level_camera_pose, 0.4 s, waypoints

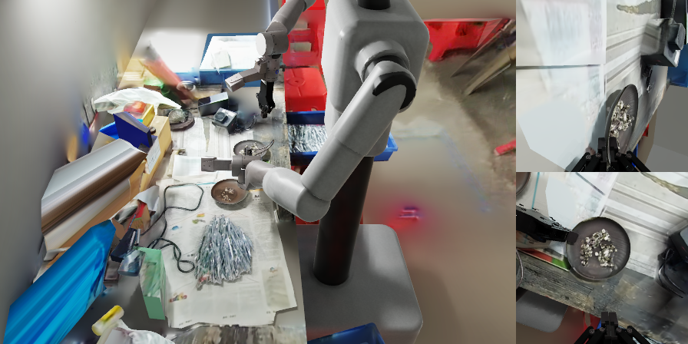R 21 866 1280, -8 100 -4, -42 0 91, 0. L -31 985 1191, 0 54 84, 0 -84 54, 4. Camera 1003, 0 66 75, 100 0 0
R505717570492600496458500591000 L492746548500554584500416554004

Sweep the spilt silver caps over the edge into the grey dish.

L492746547500554584500416554015
